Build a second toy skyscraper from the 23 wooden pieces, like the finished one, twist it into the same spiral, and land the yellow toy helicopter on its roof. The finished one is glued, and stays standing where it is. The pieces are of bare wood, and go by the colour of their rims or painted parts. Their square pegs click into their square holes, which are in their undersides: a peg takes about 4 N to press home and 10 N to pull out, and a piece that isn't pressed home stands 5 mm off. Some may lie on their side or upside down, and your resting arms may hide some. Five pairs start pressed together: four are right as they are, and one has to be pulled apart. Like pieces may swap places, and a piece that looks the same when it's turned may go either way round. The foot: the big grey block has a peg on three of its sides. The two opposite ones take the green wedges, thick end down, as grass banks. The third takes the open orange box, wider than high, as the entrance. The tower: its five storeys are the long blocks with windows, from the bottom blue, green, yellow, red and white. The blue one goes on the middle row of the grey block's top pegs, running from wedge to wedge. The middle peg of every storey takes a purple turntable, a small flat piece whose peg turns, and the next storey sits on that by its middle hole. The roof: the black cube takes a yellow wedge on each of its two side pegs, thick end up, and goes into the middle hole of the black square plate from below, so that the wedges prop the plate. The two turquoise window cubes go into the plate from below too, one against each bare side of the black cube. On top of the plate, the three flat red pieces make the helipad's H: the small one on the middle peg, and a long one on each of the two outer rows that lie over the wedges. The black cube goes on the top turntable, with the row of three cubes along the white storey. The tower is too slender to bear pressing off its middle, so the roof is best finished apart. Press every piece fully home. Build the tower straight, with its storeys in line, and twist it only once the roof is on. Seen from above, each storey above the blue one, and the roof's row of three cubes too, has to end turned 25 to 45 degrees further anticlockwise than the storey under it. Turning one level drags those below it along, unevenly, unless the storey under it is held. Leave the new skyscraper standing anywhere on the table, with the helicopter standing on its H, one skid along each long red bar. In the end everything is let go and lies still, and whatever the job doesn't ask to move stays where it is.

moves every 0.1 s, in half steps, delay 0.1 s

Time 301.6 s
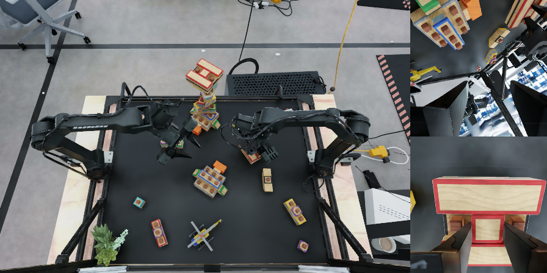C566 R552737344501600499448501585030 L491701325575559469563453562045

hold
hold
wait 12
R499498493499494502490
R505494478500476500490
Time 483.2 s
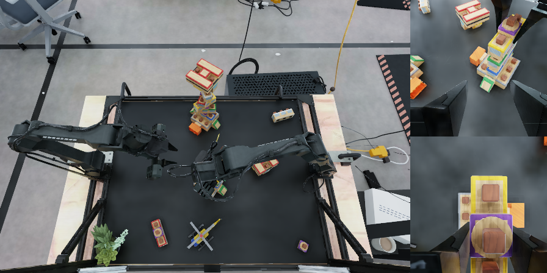C566 R503718310474595518557500582031 L473705322576565499499499400045

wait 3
R500500500501500503515
R501500498499500502515
R499498502500500500514
R498502504
R499504502
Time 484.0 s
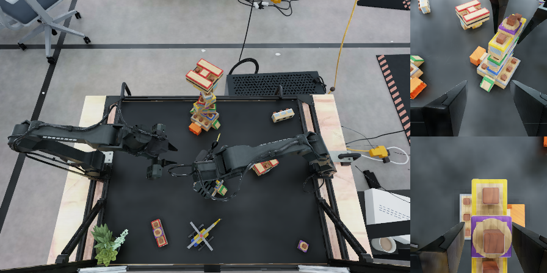C566 R503717310473594518557501582045 L473705322576565499499499400045

hold
hold
R511500492
R523494487
R540484472
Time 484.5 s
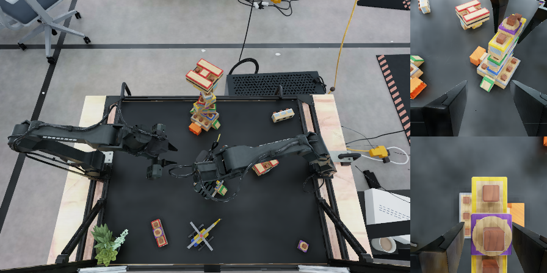C566 R505717308473594518557500582045 L473705322576565499499499400046

R551478464
R555476462
R539484471
R530486478499500497500
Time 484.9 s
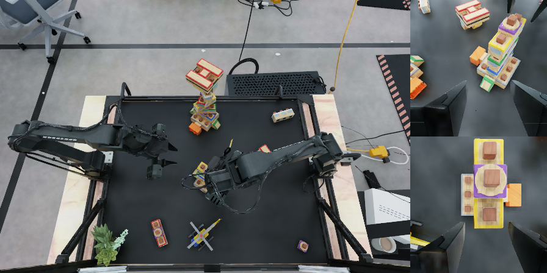C566 R514712301473594518557500582045 L473705322576565499499499400046

R530488482
R527488483
R522490485
R518492487
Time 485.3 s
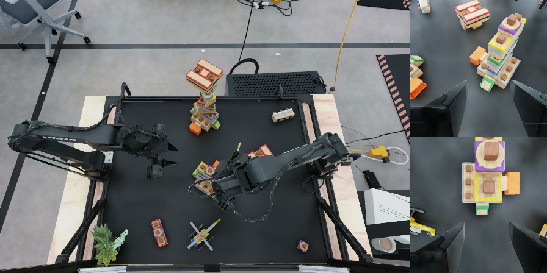C566 R519709298474595518556500583045 L473705322576565499499499400046

R516492488
R513498493
R512498495
R510498494
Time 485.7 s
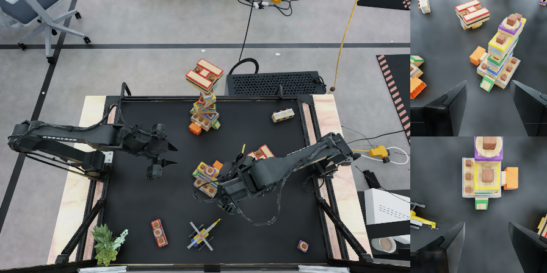C566 R522708296474595518557500582045 L473705322576565499499499400046

R507496495
R507496495
R508496493
R504498497
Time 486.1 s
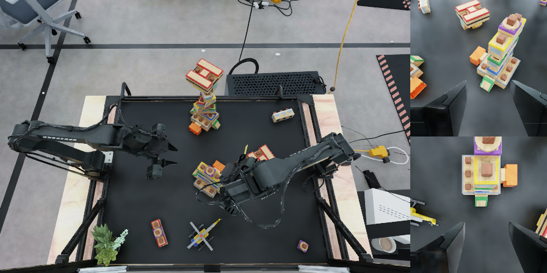C566 R523707295474595518557500582045 L473705322576565499499499400046

hold
hold
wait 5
R484504487496494503500
R441514454486480508500
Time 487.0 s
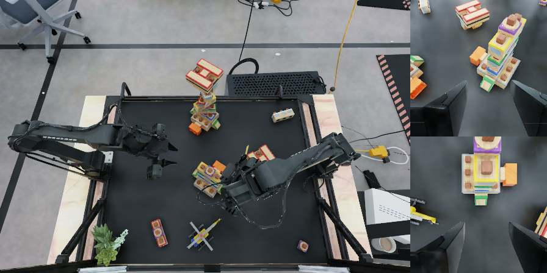C566 R523707295473595518556500583045 L474705322576565499499499400046

R391522411476460519500
R363526384472444526500
R362522381474440531500
R383516397481448531500
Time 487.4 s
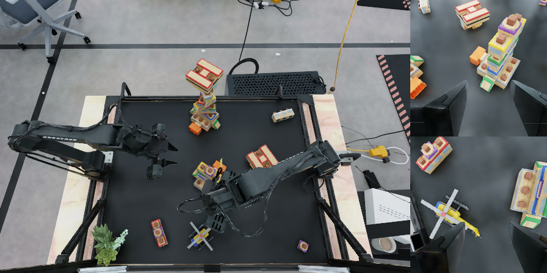C566 R496713272456588486519525595045 L474705322576565499499499400046

R426510435490466522500
R470506472495486509500
R494502494
hold
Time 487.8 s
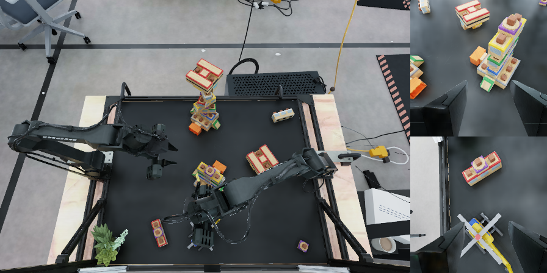C566 R489715266452585478508529595045 L474705322576565499499499400046

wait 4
R490504497502496505500
R466516491507486513500
R437528486510476524500
R416542484516466534500
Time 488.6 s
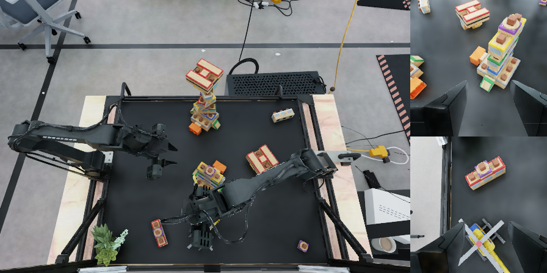C566 R481719264445580475493525597045 L473705322576565499499499400046

R407550486520464538500
R409550487524464540500
R422546489523468538500
R439534494519476533500
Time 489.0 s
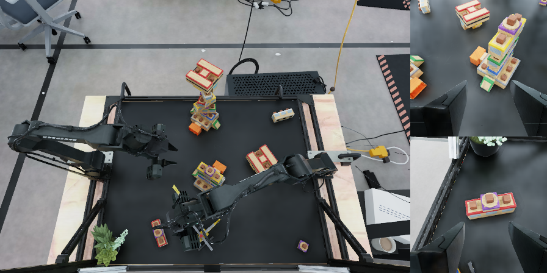C566 R466728262433569471468508594045 L473705322576565499499499400046

R462522498514486521500
R486510501507494508500
R496502503
hold
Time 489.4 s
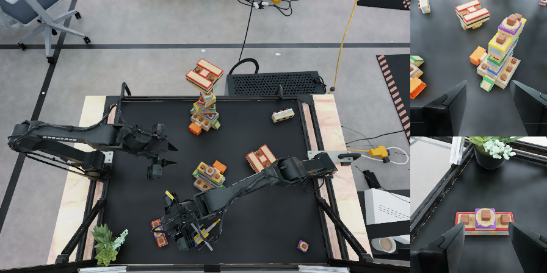C566 R462731262429564470461500592045 L474705322576565499499499400046

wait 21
R490522497500500500492
R479542497500500500492
R476548494500500500495
R478546495
